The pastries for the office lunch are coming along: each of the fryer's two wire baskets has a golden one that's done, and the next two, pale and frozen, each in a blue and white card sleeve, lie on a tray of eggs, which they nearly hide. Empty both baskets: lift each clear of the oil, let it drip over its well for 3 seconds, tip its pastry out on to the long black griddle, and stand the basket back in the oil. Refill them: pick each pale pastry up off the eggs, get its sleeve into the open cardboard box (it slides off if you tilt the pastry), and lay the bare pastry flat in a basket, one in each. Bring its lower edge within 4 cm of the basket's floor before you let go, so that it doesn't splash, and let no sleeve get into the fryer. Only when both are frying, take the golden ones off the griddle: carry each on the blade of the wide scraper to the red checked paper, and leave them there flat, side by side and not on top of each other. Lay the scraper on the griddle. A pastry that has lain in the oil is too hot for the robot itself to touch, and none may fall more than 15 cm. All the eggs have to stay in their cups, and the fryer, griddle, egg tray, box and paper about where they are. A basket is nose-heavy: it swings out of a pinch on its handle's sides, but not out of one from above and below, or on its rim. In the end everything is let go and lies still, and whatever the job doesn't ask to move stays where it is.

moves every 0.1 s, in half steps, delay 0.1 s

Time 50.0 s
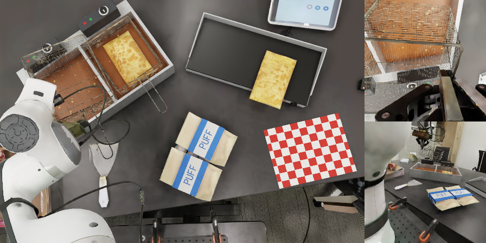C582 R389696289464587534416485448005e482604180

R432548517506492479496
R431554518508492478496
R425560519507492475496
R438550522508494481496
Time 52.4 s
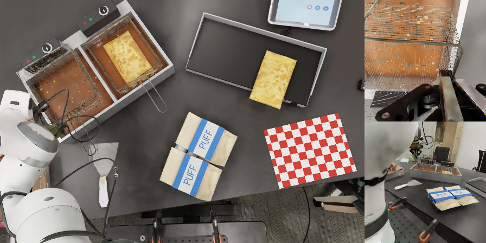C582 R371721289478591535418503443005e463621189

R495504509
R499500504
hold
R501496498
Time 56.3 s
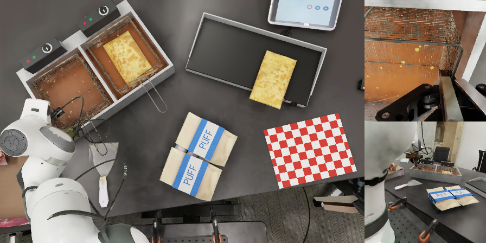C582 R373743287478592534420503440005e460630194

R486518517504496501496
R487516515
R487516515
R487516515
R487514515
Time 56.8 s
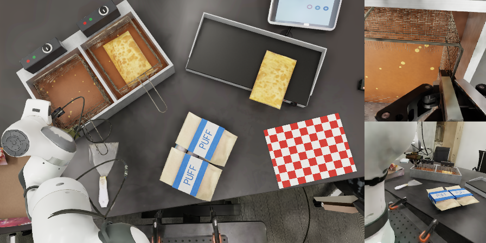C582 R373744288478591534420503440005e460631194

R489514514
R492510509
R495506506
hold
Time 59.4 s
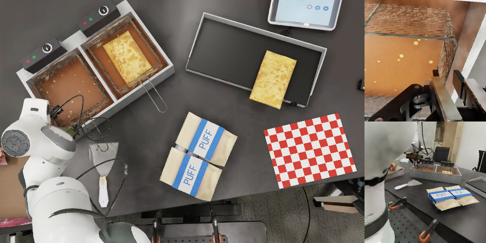C582 R372740288475590536421503438025e461630194

R574432498497504497512
R589454514495504496512
R584474520495504496510
R585488528495502496500
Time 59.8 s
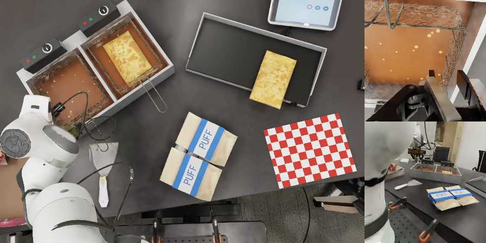C582 R380730290475590537421503439036e467621191

R580494535
R581494540497502497500
R558494530
R559492533
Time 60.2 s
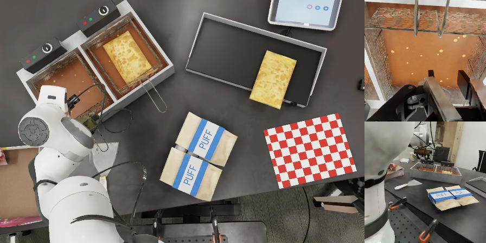C582 R393729296476590536420503440037e473619193

R559492535498502499500
R568490543
R555492534
R559492538497504500500
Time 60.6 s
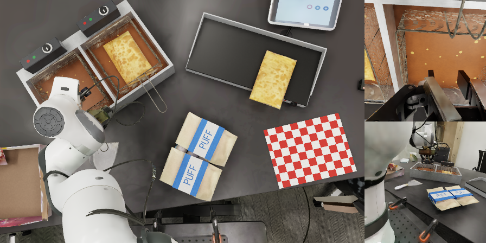C582 R402728302477590537420504440037e477619195

R561492539
R569490546
R554492539
R557492544
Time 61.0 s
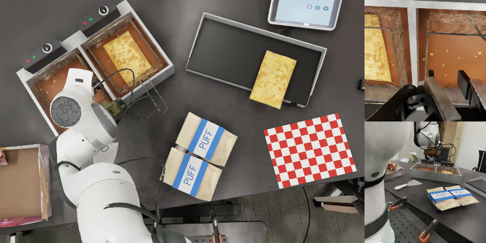C582 R412728308477590537419504441037e481619197

R554492544496502499500
R553492546
R547494544496504499500
R533506542
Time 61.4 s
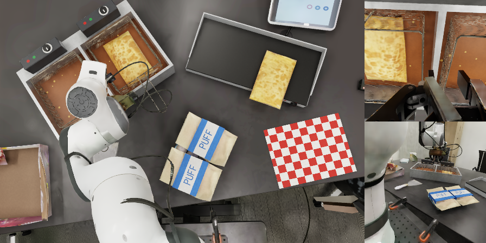C582 R421727313477590537419504441037e486619198

R518516538
R505524535
R499528536
R498528534
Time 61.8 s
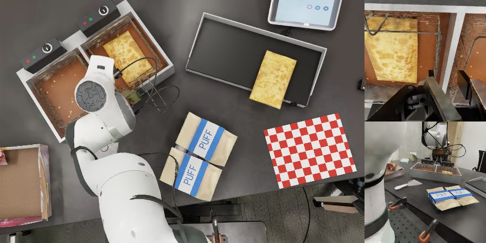C582 R426727316478590537419504442037e488620199

R495526532
R492526529
R490526528
R488526527
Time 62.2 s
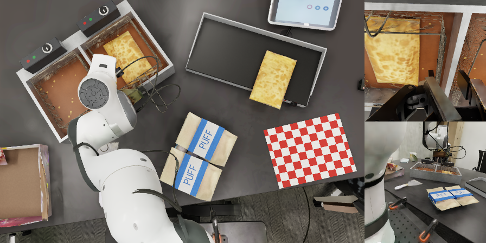C582 R426730318478590537419504442037e487622201

R490520525
R489516522
R491510521
R492508519
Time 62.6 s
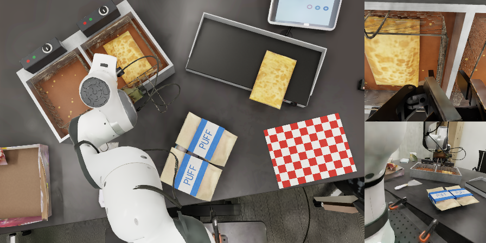C582 R426732319478590537419503442037e487624203

R493508518
R493508518
R492506516
R493502515
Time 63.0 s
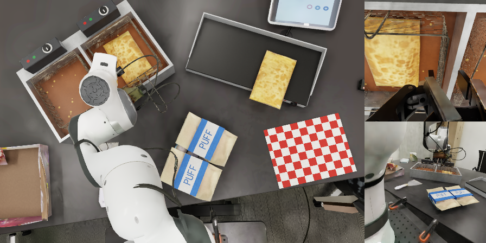C582 R426733320478591536418503442037e487625203

R494498511
R498498506
hold
hold
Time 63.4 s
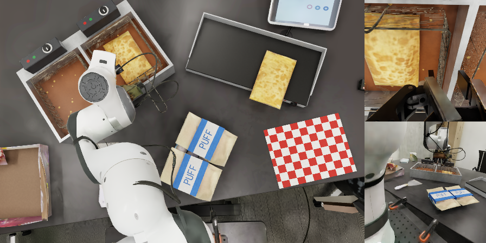C582 R424733322478591536418503442037e486627204

R504498498
R504498498
R504498498
R504498498
R503498497
R503498497
R501498496
R501498496
R501498496
R503498497
R503498497
R503498497
R501498496
R498504499
R497510500
R494524508
R489538514
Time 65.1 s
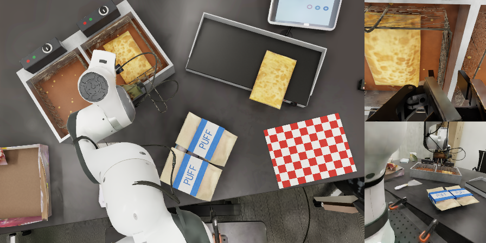C582 R425733322478591536418503442037e486627204

R489538514
R485544521
R483542527
R484534529
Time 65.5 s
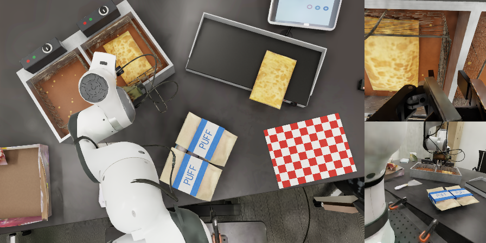C582 R424737321479591535419503442037e485628205

R484530529
R487524528
R487520525
R488516524
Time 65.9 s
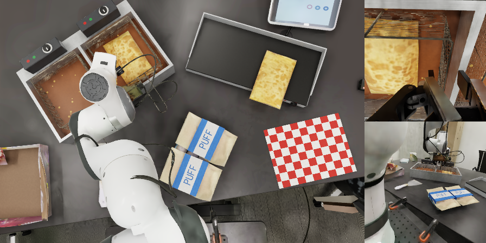C582 R424740322479592534419503442037e484631206

R489514522503500503474
R491512521503500503474
R492512519503500503476
R492512519503500503485
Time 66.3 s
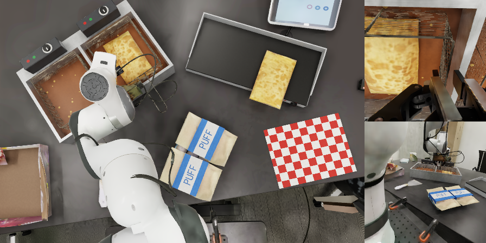C582 R423740323479591535418503442021e484632207

R492512516503500503494
R491510514
R492506509
R496500505
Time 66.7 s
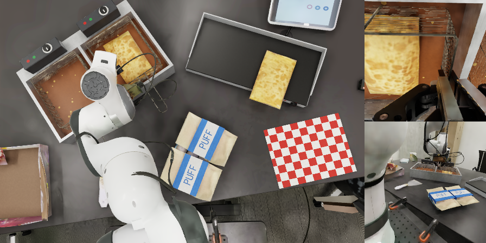C582 R423742325478591535418503442010e484634208

hold
R501494498
R501496498
R503496497
R503500497
R503504497
R503510497
R503516497
R503520497
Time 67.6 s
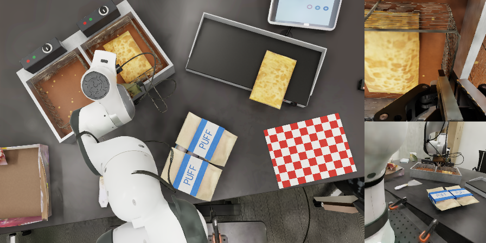C582 R422742325478591536418503442010e483635208

R503520497
R503520497
R503514497
R503510500
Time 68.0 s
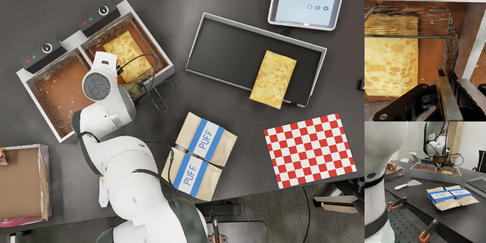C582 R422744325477591536418502442010e483636209

R503506500501500498490
R503504500501500498490
R503504500501500498492
R503506500
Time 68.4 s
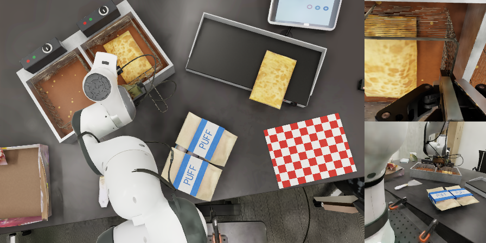C582 R422745325477591536418502442005e483636209

R503504500
R503504500
R504504498
R504504498
